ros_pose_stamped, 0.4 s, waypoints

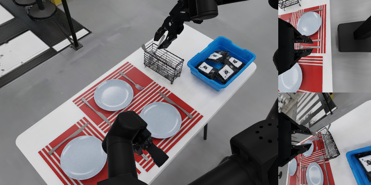R 639 -103 229, 37 29 -88, -90 37 -25, 42. L 348 279 87, 7 -18 -98, 0 98 -18, 23. Camera 38 577 1059, 44 -40 -80, -68 -73 -1
right_pose: {position: {x: 0.6389, y: -0.1029, z: 0.2289}, orientation: {x: -0.562, y: 0.791, z: 0.011, w: 0.240}}
right_gripper: {position: 0.0418}
left_pose: {position: {x: 0.3475, y: 0.2795, z: 0.0867}, orientation: {x: -0.002, y: 0.995, z: -0.089, w: 0.037}}
left_gripper: {position: 0.0233}

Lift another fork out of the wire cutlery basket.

right_pose: {position: {x: 0.6435, y: -0.1023, z: 0.2202}, orientation: {x: -0.574, y: 0.784, z: 0.009, w: 0.237}}
right_gripper: {position: 0.0433}
left_pose: {position: {x: 0.3479, y: 0.2853, z: 0.1366}, orientation: {x: -0.001, y: 0.995, z: -0.088, w: 0.042}}
left_gripper: {position: 0.0243}
